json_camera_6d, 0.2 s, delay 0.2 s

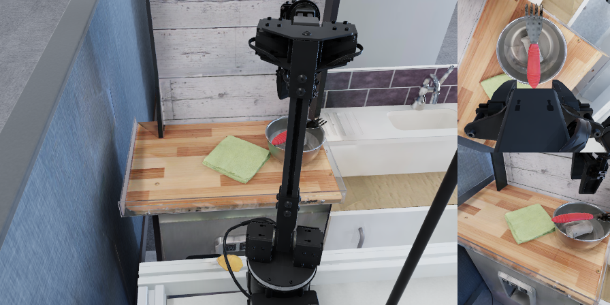R 120 -102 793, -1 78 63, 59 51 -62, 42. Camera 586, 0 -76 -66
{"arm": {"position": [0.120, -0.102, 0.793], "rotation": [0.806, -0.367, 0.465, 0.592, 0.513, -0.622], "gripper": 0.042}}

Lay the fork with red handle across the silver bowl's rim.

{"done": true}
